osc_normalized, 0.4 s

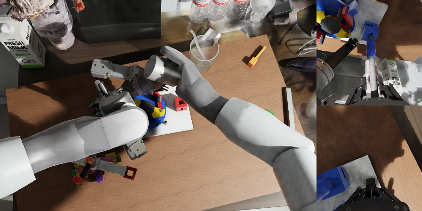R 539 52 85, 20 47 -86, 93 -38 0, 0. L 482 82 237, 49 16 -86, -32 95 -1, 24. Camera 169 19 1042, 31 -7 -95, -23 -97 0

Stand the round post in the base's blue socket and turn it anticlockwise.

[0.000, 0.000, 0.000, 0.000, 0.000, 0.000, 1.00, -0.025, -0.006, 0.042, -0.002, -0.001, -0.013, 0.31]
